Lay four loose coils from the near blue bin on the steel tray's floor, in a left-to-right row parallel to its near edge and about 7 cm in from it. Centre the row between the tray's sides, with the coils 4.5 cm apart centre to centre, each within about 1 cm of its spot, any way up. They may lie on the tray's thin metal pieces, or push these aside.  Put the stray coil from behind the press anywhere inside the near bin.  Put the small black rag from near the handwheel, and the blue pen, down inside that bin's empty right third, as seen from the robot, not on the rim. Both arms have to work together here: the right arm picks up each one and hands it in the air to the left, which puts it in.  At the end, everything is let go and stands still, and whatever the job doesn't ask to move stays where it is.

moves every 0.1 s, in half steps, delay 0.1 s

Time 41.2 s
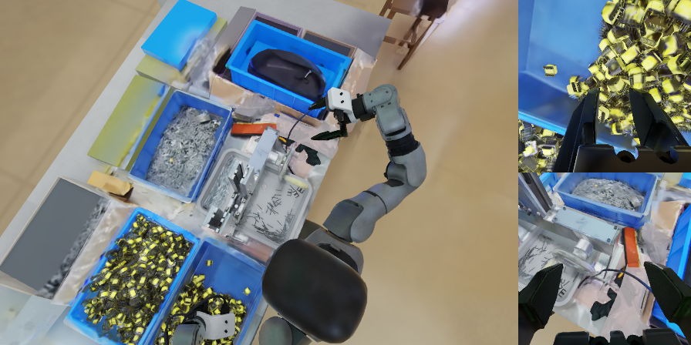C575 R534643325419559497498502600082e588632288 L465683201502600504499504400029e488624163

L506504483
L504504484497498495500
L504506484495498496500
L504506484495498496500
L507506484
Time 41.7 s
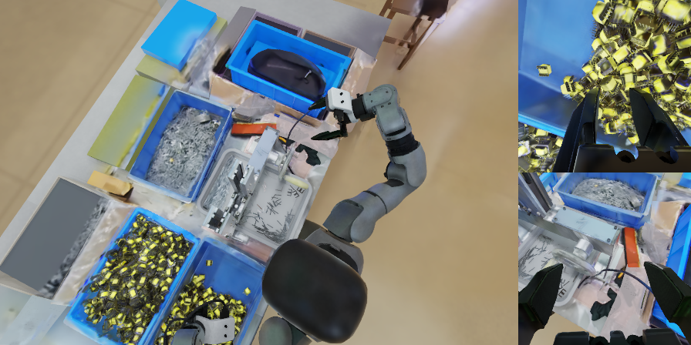C575 R534643325419559497498502600082e588632288 L465683199502600504499504400029e489623163

L506504483
L505504481
L504504484496498498500
L504504484495498496500
L505504485495498496500
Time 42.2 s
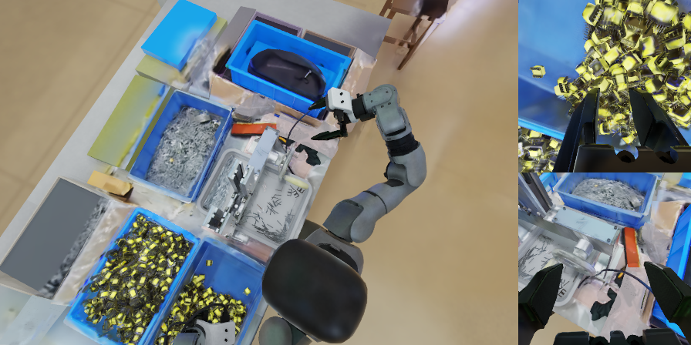C575 R534643325419559497498502600082e588632288 L465683197502600502499502400029e490622162

L503504486
L506506490
L505506492
L505506492
L505504492
L505504492
